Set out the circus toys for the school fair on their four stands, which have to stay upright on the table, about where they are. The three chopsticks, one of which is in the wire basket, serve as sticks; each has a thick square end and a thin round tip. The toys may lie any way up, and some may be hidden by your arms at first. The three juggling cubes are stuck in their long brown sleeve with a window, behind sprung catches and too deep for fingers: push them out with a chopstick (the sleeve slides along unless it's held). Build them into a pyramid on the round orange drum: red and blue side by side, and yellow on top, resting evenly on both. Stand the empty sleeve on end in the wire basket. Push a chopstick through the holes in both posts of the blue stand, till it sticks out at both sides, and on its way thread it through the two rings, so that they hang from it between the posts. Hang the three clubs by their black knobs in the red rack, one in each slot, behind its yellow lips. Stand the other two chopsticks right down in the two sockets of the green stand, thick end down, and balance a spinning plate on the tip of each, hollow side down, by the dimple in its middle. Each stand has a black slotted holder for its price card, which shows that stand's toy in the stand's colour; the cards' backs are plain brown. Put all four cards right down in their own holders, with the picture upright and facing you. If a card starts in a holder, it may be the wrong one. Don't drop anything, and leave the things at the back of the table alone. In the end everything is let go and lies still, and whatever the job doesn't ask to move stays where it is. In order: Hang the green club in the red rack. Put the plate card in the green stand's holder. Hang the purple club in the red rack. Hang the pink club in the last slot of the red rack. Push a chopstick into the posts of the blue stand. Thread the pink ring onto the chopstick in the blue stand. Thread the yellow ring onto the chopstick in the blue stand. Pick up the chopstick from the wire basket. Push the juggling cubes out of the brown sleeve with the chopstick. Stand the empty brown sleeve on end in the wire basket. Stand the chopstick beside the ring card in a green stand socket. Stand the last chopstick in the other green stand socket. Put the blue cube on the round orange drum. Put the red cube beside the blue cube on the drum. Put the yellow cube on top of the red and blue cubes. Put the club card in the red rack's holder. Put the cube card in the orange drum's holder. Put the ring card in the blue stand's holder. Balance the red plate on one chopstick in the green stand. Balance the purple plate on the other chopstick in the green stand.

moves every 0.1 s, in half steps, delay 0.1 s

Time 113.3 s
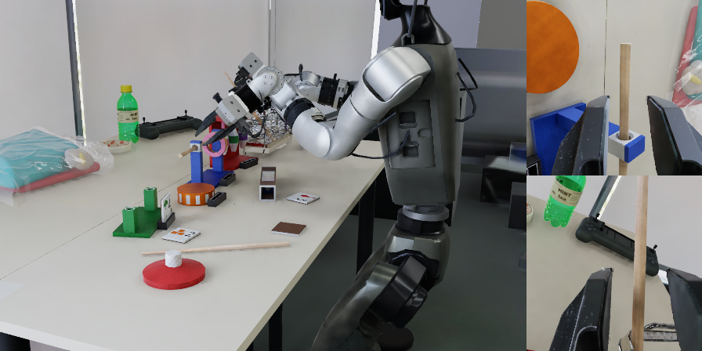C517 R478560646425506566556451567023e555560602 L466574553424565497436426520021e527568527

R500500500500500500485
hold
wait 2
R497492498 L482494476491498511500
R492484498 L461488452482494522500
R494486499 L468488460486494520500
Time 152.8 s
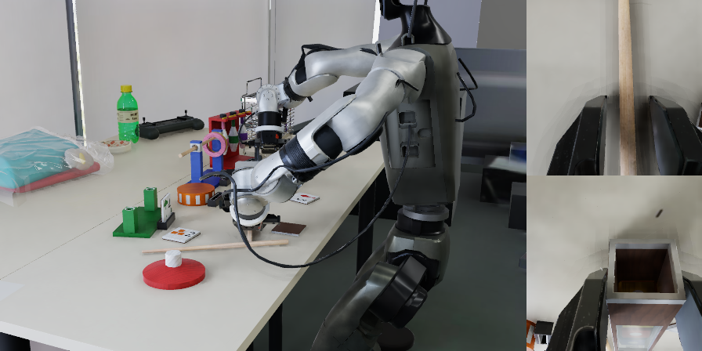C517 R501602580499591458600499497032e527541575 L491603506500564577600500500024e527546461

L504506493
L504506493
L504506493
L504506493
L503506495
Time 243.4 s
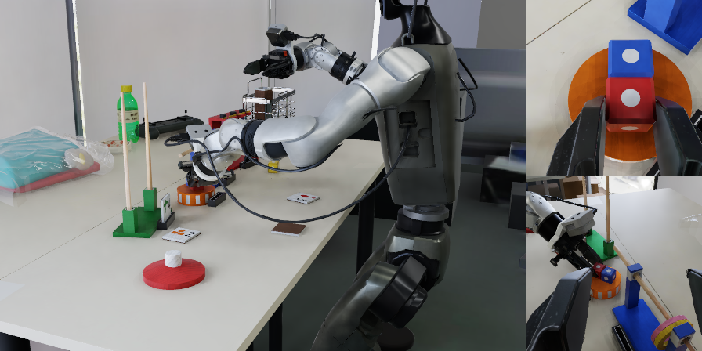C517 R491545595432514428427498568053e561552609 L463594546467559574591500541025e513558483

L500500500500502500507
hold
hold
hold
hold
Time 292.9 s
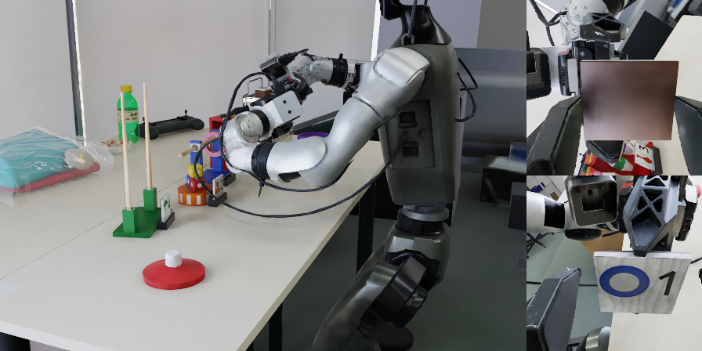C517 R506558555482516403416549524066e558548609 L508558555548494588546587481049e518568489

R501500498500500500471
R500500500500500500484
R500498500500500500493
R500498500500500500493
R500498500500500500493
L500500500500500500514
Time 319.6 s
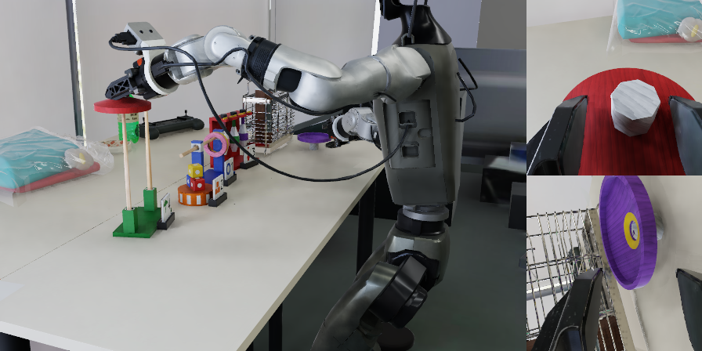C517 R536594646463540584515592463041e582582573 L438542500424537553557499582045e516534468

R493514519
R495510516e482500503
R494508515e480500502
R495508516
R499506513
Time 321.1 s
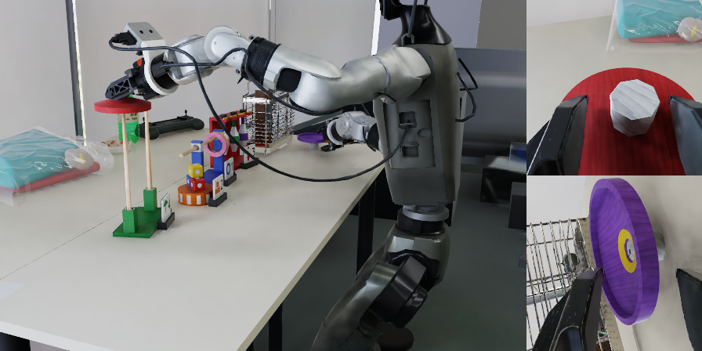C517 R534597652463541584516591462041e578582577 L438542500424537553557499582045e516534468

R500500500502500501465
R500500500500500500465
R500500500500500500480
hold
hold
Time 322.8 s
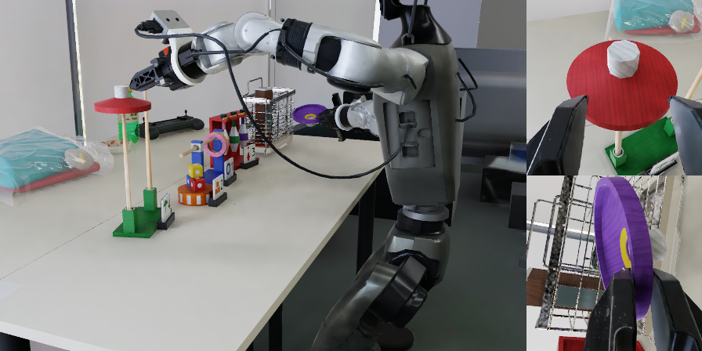C517 R532580642443517580535593505010e590580575 L449538493425538554558499581045e529525461

R485440438541476489492 L500496496
R484440435541476489492 L499496497
R484442433541476489492 L498496499
R490460457527486493492
R488462456526486495492 L499504497
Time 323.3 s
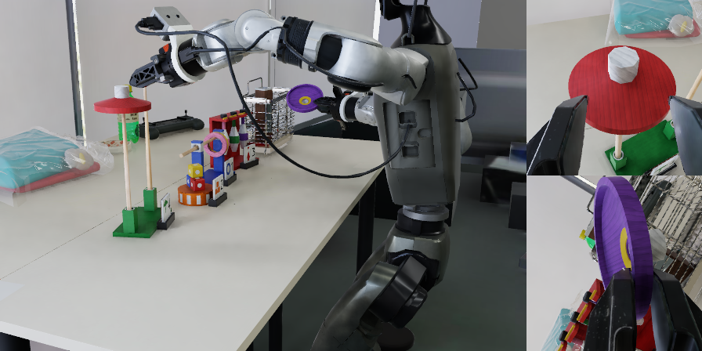C517 R528568630429501571539584537010e597578572 L449536493424537554558499581045e529525461

R487460446532484493492
R491468456527488493492
R489466452529488494491
R486462445535486492492
R489470455527488493492
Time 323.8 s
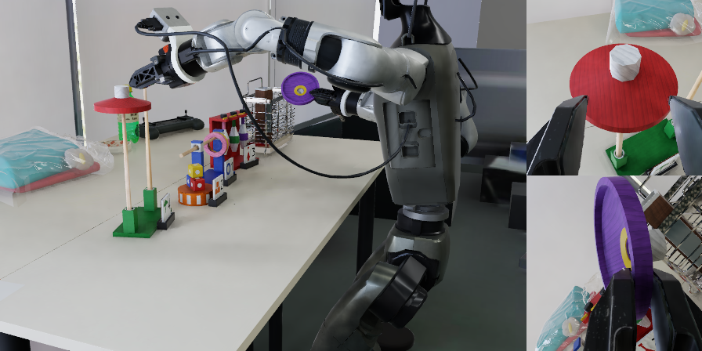C517 R525561620422491562537574557010e600577571 L449537493424537554558499581045e529525461

R487468451529488494491
R482466443534486494492
R488474454528490496492
R484474451529490494492e507494516
R480470442532488493492e503494523
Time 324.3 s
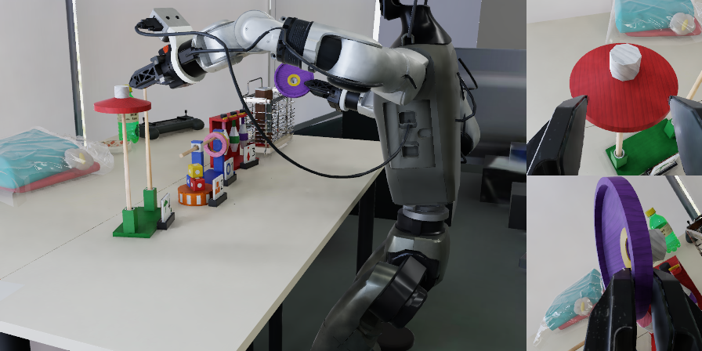C517 R521554609415482550532557575010e601576572 L449537493425537554558499581045e529525461

R485474454525490496492
R484476451527492497492
R479476444533490496492
R482478455527492497492
R481480454530492497492e483500529
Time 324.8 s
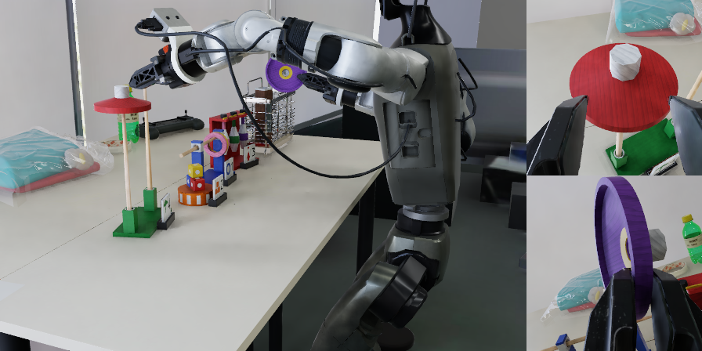C517 R516548597410475537526538589010e599576576 L449537493425537554558499581045e529525461

R474478445534492497492e472502537
R482484455527494497492
R480486456525496496492
R474480445533494496492
R481478454528494500492
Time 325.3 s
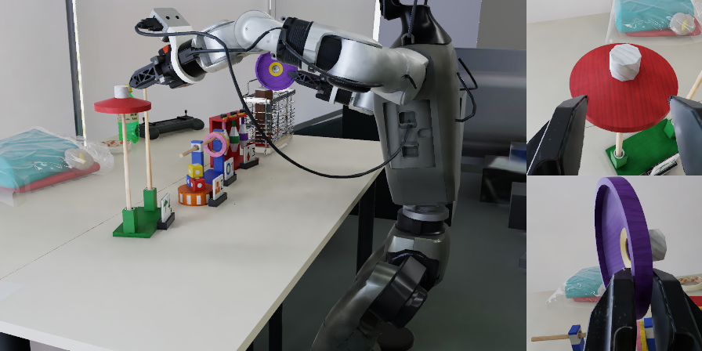C517 R510544586407471524520517597010e593577582 L449537493425537554558499581045e529525461

R483480450528492500492e459502518
R477476445531492502491e444506509
R482474455526494503492
R480480456527496502492
R472478449533496503492
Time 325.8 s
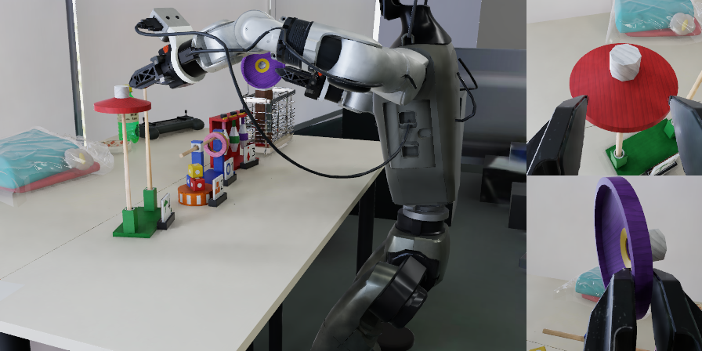C517 R503541575405469510513493599010e580577589 L449537493425537554558499581045e529525461

R479480460526496503492
R474494462528498500492
R462496455532500500492
R467494465527500502492
R465500465528502500492
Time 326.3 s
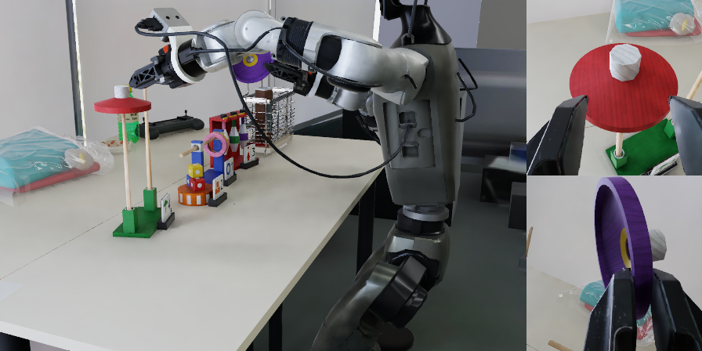C517 R497537563406466497508470595010e566575591 L449537493425537554558499581045e529525461

R459498460536502502492
R448492446544500505492
R446496445545500503492
R447498448544502505492
R448498451544504507492
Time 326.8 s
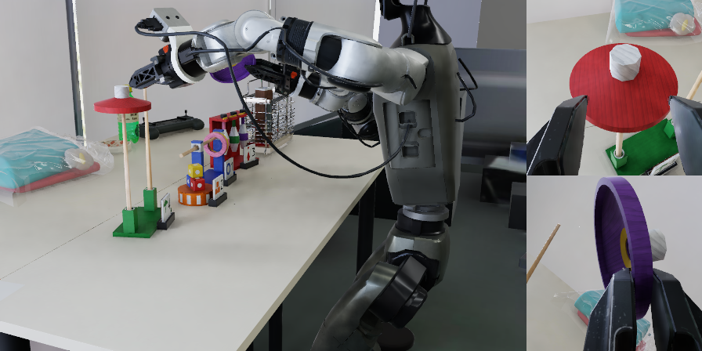C517 R487535551407467484506443582010e552569590 L449537493425537554558499581045e529525461

R447496455543506509492
R446494457544506512492
R449494461543506513492
R455492467540506514492
R471488478525504512492
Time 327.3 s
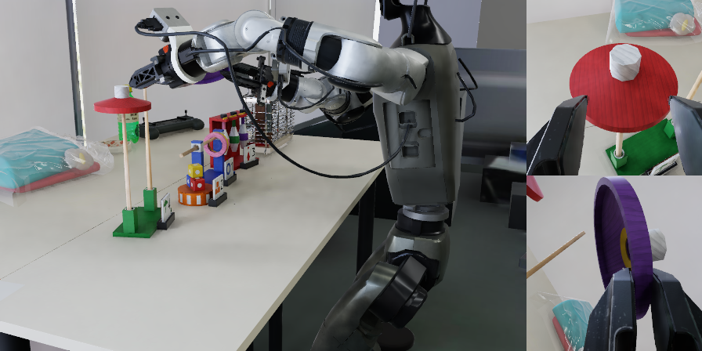C517 R476536540409469473510419557010e541560588 L449537493425537554558499581045e529525461

R475486483522504513492
R477482484522504513492
R477478484523504516492
R483480490514502513492
R485480494515502514492
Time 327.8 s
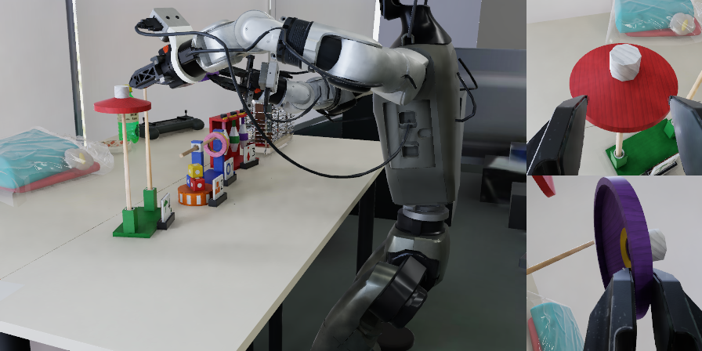C517 R472537535410470467515410540010e536555586 L449537493425537554558499581045e529525461

R486478492517504515492
R485476489520504517492
R485478494517504515492
R488476493523504520492
R488476493532504525492
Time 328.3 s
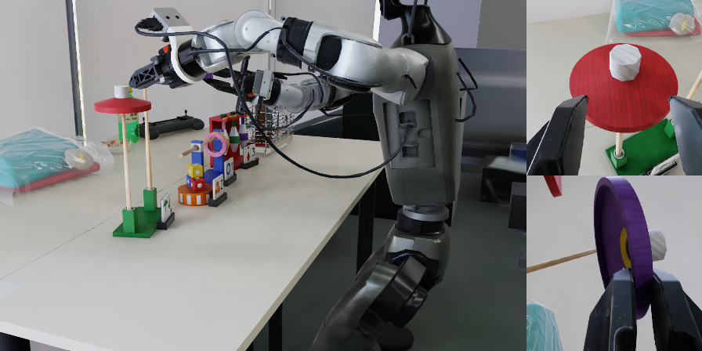C517 R469537532412470463521406526010e534552585 L449537493425537554558499581045e529525461

R491476495523504520492
R495478501509504512492
R496476502499502509492
R496472502498502508492
R496472502498502508492
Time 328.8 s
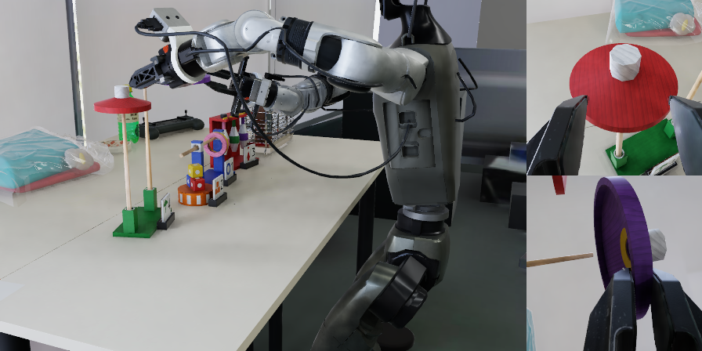C517 R468538531414469460527405514010e533549585 L449537493425537554558499581045e529525461

R496472502498502508492
R498476503498502508492
R499484502
R499492502
R499494502
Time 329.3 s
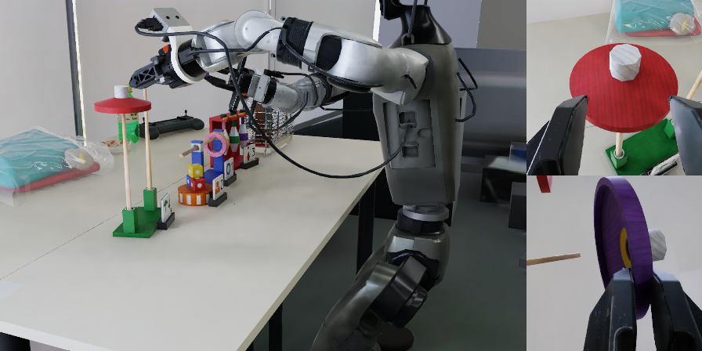C517 R468535531414467461530406514010e533549584 L449537493425537554558499581045e529525461

hold
hold
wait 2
R484498500
R469496501
R457500503
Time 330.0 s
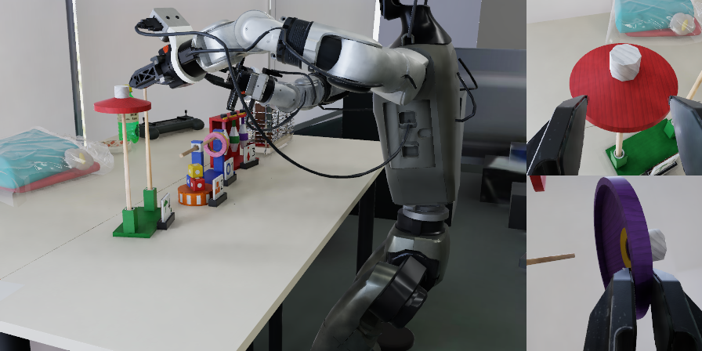C517 R467534531415465461532406514010e532548584 L449537493425537554558499581045e529525461

R453506505
R451506504
R451506504
R452508507
R451508509
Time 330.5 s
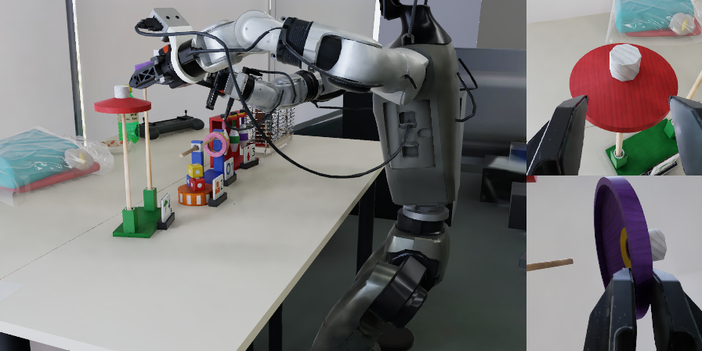C517 R457533531416465460533407514010e530546578 L449537493425537554558499581045e529525461

R460516509
R469526510
R482530508
R490532506
R495530504
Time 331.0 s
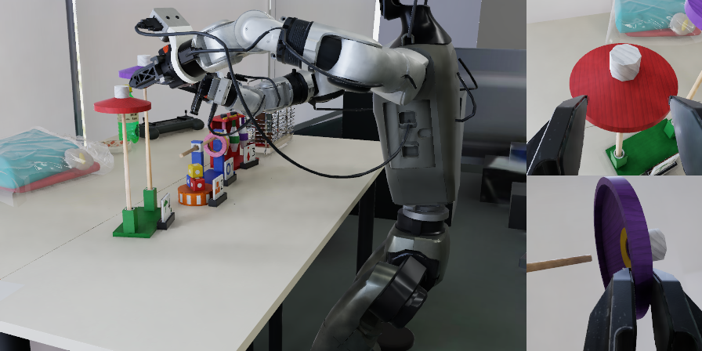C517 R451536532415464461533407514010e529546572 L449537493425537554558499581045e529525461

R498532503
R499526502
R500526500
R498526499
R498526499
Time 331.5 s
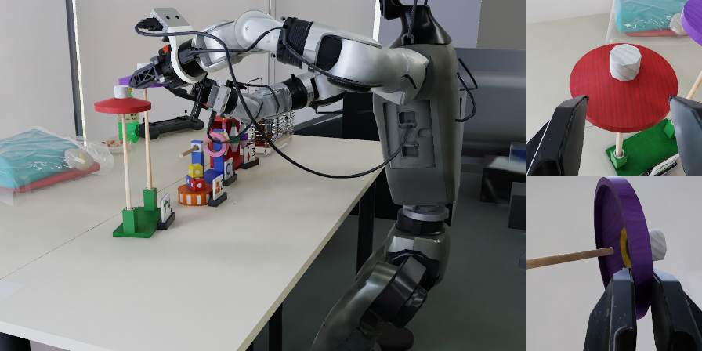C517 R450540532415464461533407515010e529548570 L449537493425537554558499581045e529525461

R500524500
R500524500
R501524498
R500524500
R500522500
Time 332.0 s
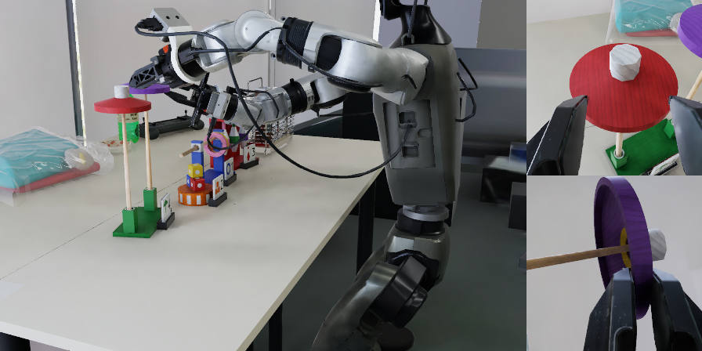C517 R450543532415464461532407515010e529549569 L449537493425537554558499581045e529525461

R501522498
R501518498
R501514498
R502512497
R500512496
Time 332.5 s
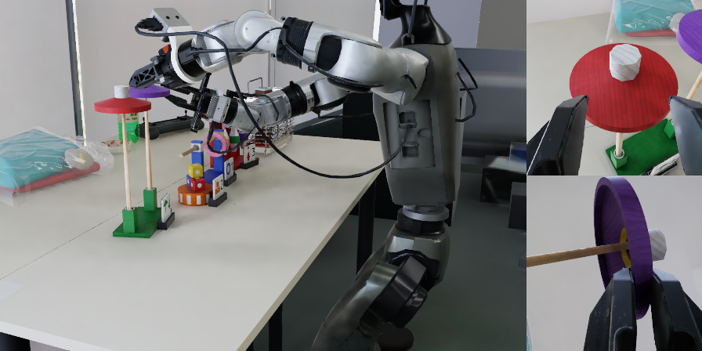C517 R450544533415464462532407515010e529549568 L449537493425537554558499581045e529525461

R500512496
R501512498
R500508500
R500504500
hold
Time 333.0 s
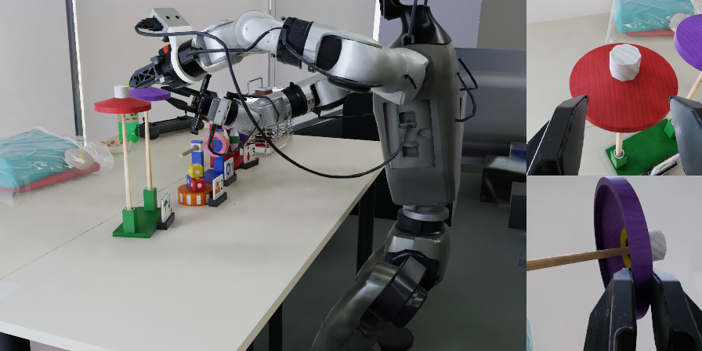C517 R450545532415465460532406514010e529549567 L449537493425537554558499581045e529525461

hold
hold
R500500500500500500524
R500500500500500500524
R500500500500500500517
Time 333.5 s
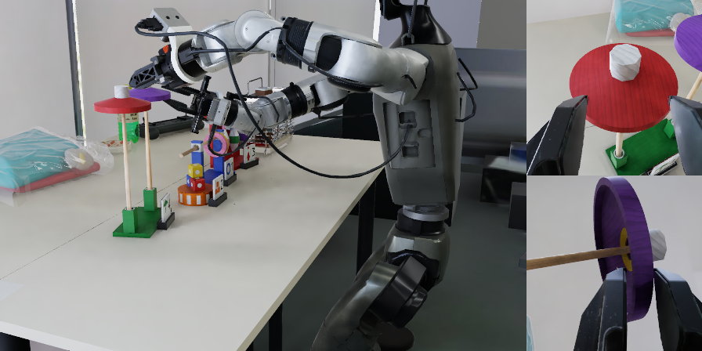C517 R450545532415465461532406514023e529550568 L449537493425537554558499581045e529525461

hold
hold
hold
R511504504
R522508510
R536512514
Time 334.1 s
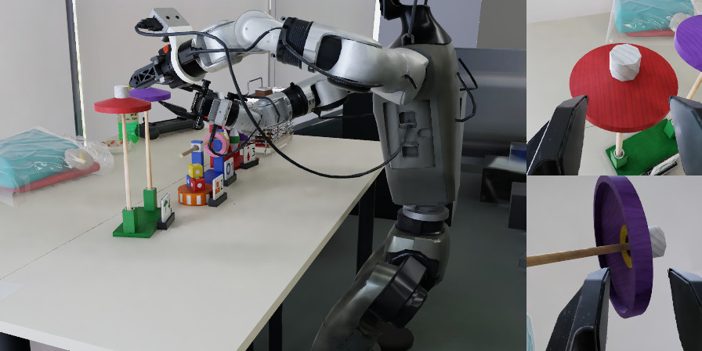C517 R451546533415465461532406515032e530550569 L449537493425537554558499581045e529525461

R541512505
R540508503
R527502497
R522500501
R520500502
